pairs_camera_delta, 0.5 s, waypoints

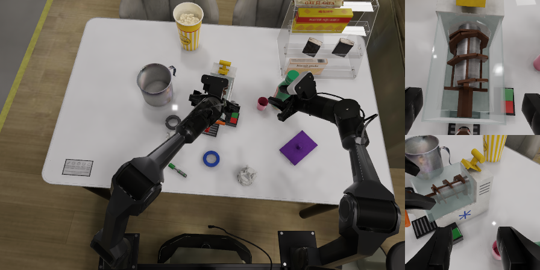R 232 -122 849, -62 -34 71, 69 -67 28, 38. L 49 -116 929, 18 -29 94, 96 25 -11, 89. Camera 978, 1 -38 -92

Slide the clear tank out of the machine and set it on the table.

R: position x=+0 y=+0 z=+0 grip=+1 | L: position x=-5 y=+2 z=+36 rotation rx=-0.8 ry=-1.4 rz=-0.2 grip=+1
